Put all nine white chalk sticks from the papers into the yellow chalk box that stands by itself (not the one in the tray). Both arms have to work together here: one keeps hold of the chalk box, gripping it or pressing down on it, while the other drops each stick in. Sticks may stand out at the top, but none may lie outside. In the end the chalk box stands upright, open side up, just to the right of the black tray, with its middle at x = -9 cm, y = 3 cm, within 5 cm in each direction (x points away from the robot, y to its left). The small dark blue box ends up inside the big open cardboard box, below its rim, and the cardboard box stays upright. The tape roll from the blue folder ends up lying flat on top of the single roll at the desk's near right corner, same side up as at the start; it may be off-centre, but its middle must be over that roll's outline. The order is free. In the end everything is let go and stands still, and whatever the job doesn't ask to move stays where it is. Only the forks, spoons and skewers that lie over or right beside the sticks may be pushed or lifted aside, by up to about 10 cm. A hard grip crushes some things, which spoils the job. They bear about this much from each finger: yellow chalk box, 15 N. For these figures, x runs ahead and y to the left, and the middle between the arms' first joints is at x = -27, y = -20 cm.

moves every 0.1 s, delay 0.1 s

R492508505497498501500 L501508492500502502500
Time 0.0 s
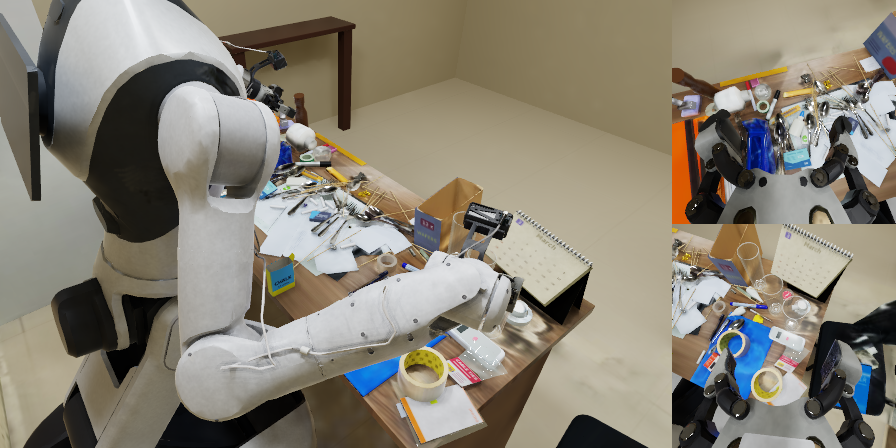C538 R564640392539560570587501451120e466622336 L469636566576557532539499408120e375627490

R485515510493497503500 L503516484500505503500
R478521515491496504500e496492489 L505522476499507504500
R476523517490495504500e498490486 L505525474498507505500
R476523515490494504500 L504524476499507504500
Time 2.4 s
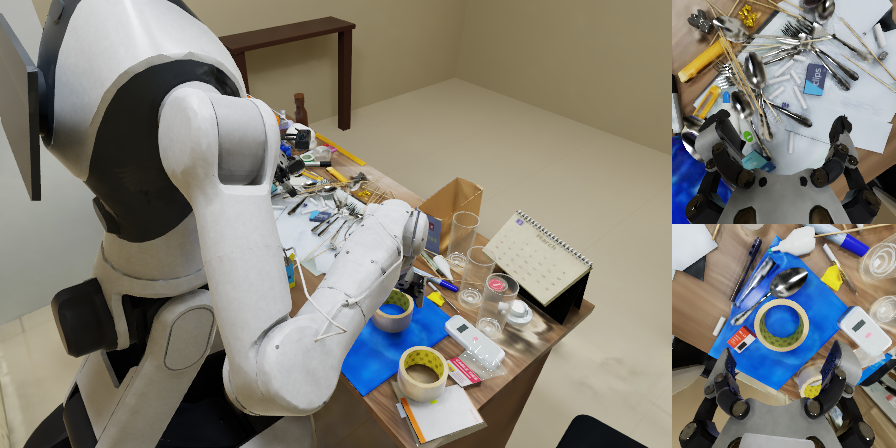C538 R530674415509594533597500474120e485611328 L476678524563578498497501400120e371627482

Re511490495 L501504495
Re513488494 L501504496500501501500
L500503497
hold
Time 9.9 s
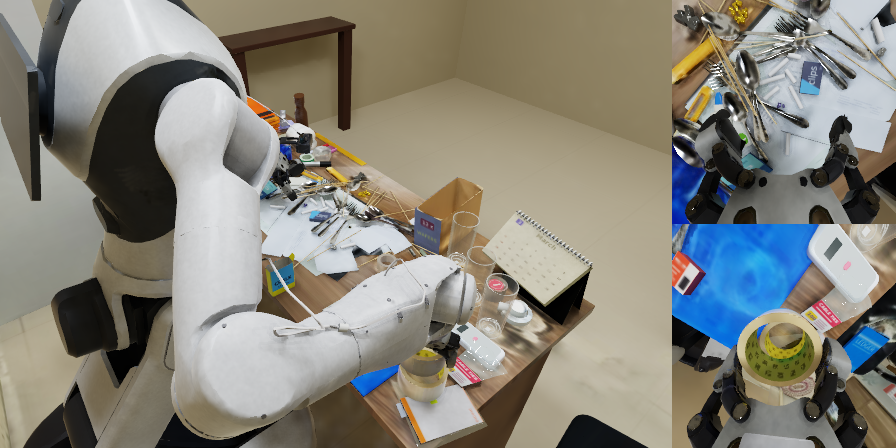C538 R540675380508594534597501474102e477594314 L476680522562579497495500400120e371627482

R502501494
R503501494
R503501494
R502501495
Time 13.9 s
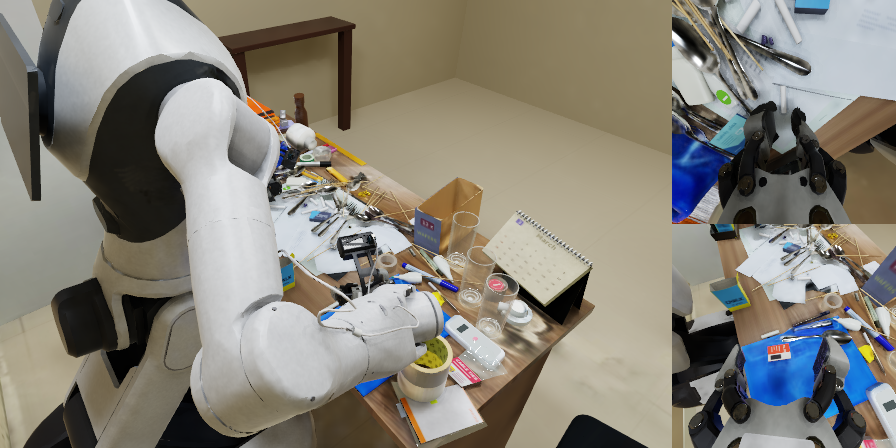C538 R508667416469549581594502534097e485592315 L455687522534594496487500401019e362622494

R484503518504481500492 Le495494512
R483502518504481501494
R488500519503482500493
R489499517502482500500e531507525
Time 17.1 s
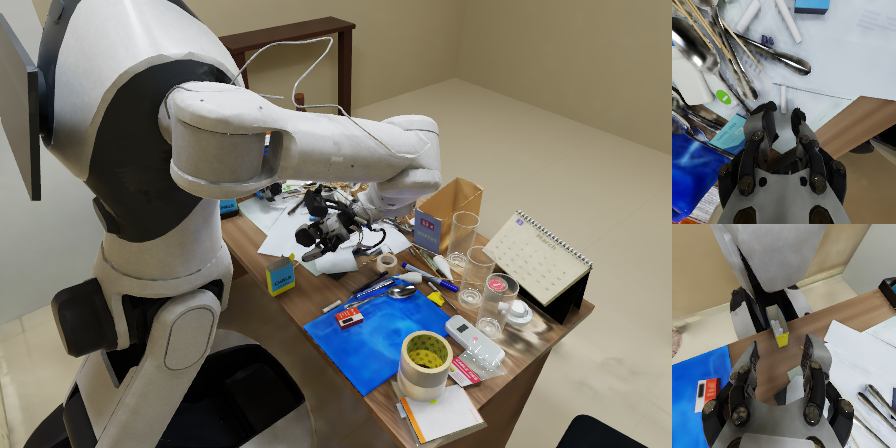C538 R480670445415547476473500596060e529585403 L455687522534594496487500401019e360617502

hold
R495508498500499501500
R490516495499498502500
R484523492498497502500
R482526491499496502500e486515516
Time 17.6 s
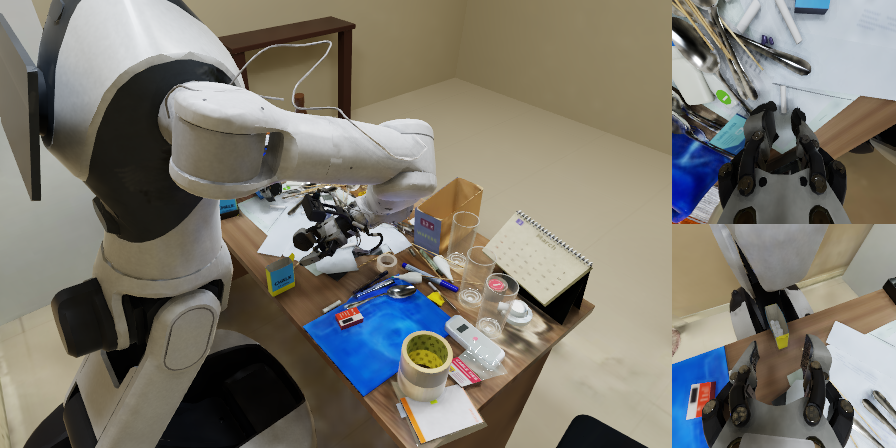C538 R478674444415546475472500596060e527588405 L455687522534594496487500401019e360617502

R482524492499496502500e486513516
R485522492499497501500
R486517494
R487515494
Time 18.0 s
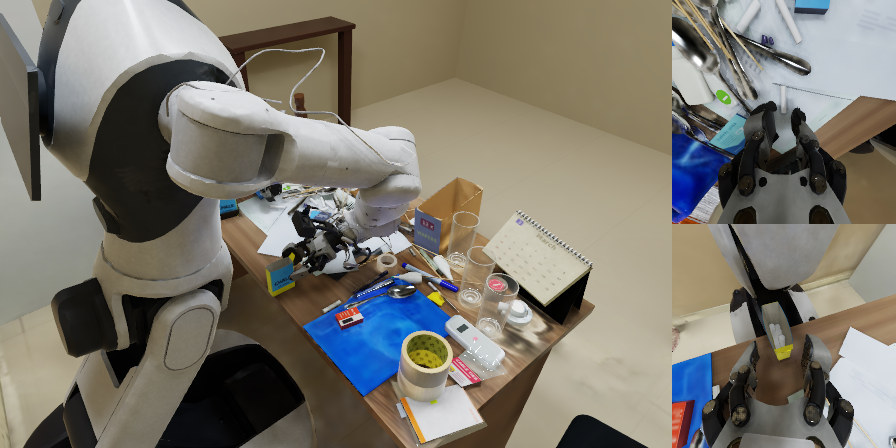C538 R472683441415544471468500595060e522593410 L455687522534594496487500401019e360617503

R492508496499500500495
R497502499500500500495
R500500500500500500494
R500500500500500500494
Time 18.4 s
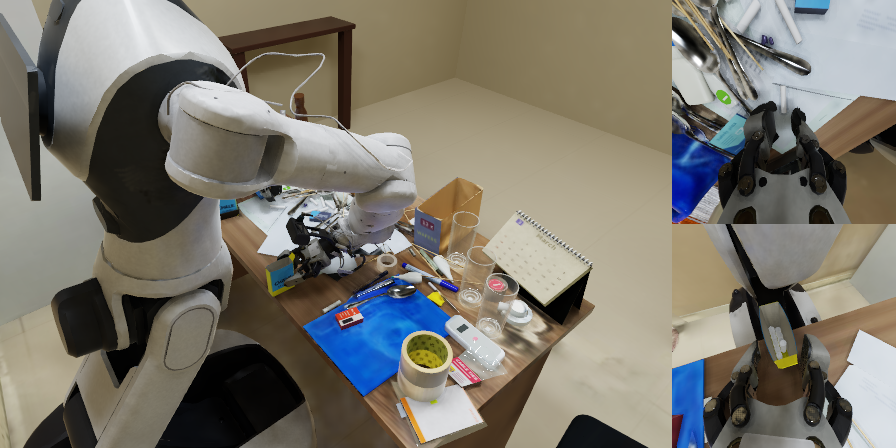C538 R469686440415544471468500595056e521596410 L455687522534594496487500401019e360617503

R500500500500500500494
R500499500500500500494
R500500500500500500494
R500500500500500500494
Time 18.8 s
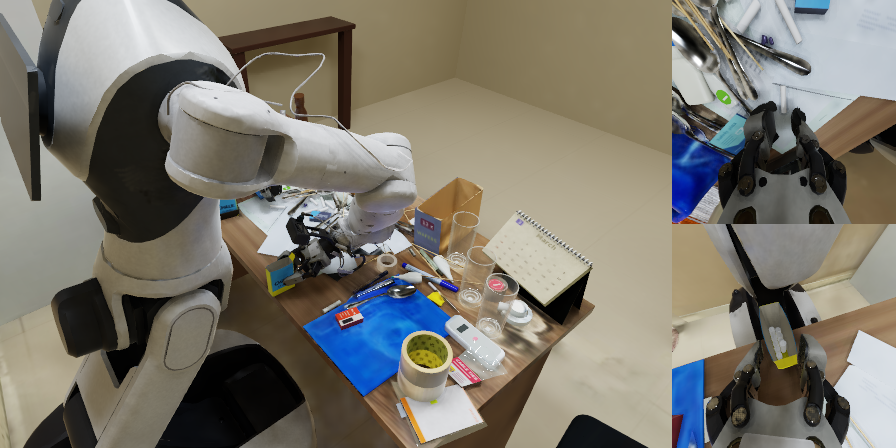C538 R469686440415544471467500595047e521596410 L455687522534594496487500401019e360617503

R500500500500500500494
R500500500500500500494
R500500500500500500494
R500500500500500500494
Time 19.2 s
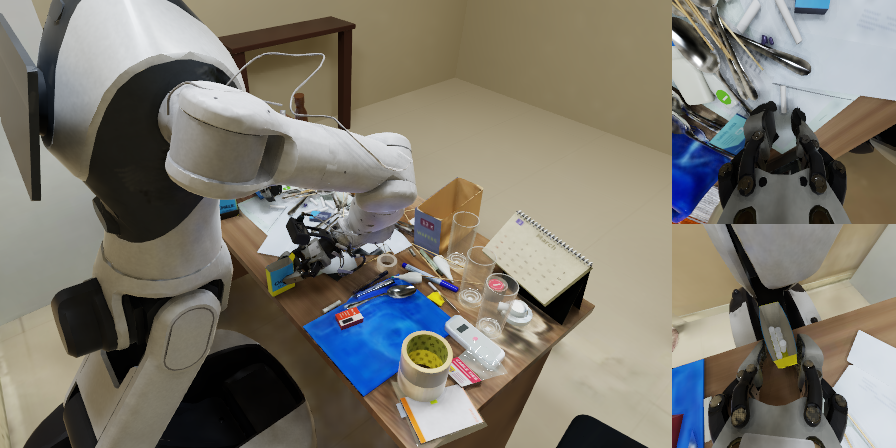C538 R469686440415544471468500595039e521596410 L455687522534594496487500401019e360617503

R500500500500500500494
R500500500500500500494
R500500500500500500494
R500500500500500500494
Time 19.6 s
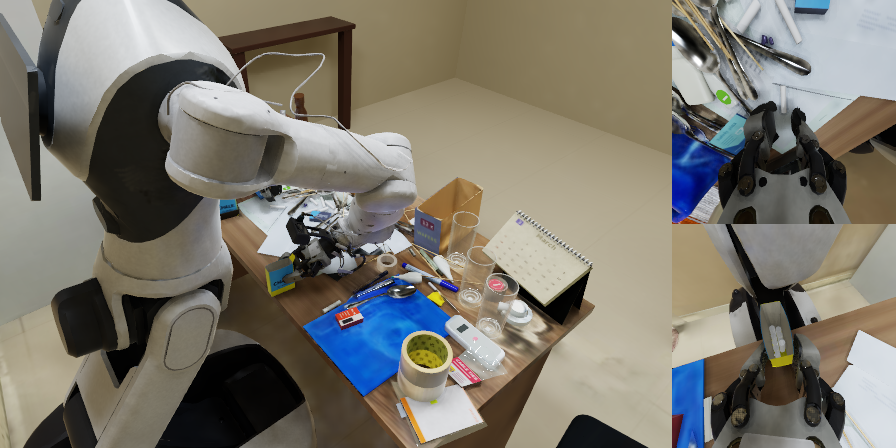C538 R469686440415544471468500595031e521596410 L455687522534594496487500401019e360617503

R500500500500500500494
R500500500500500500494
R500500500500500500495
R500500500500500500495
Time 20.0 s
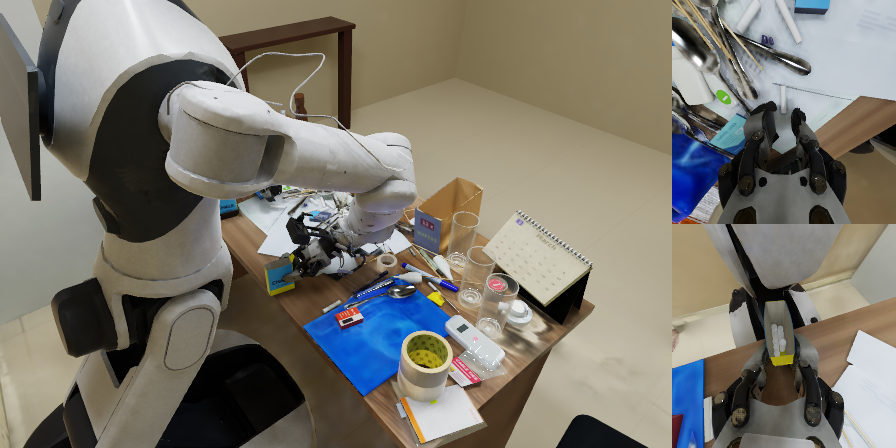C538 R469686440415544471468500595028e521595410 L455687522534594496487500401019e360617503

R500490501500500500507
R500479502
R501482510500507501500e511484494
R501490515501515501500e511491487
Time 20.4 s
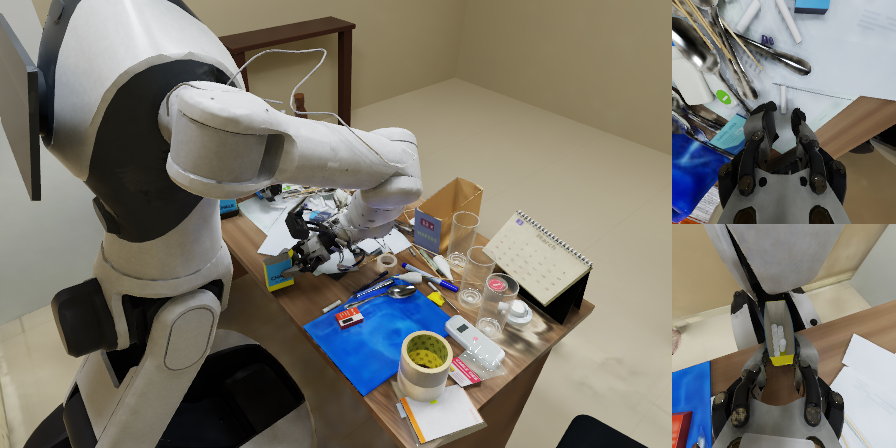C538 R469681441414543472470500595028e523593408 L455687522534594496487500401019e360617503

R502498515500518500500
R501499517500519501500
R499499519500519502500
R499499518500519503500
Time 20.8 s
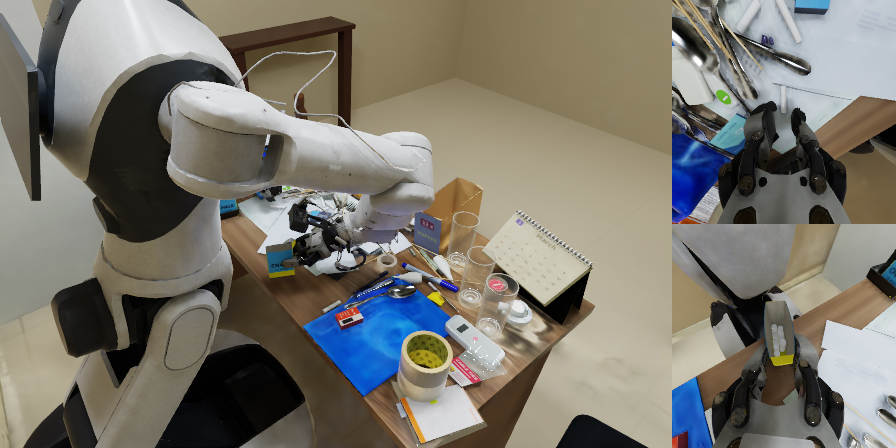C538 R469680448410543495495500600028e527592401 L455687522534594496487500401019e360617503

R499499518500519502500
R499499518501519502500
R499498519501519502500e503503481
R499499519500519502500e502504482
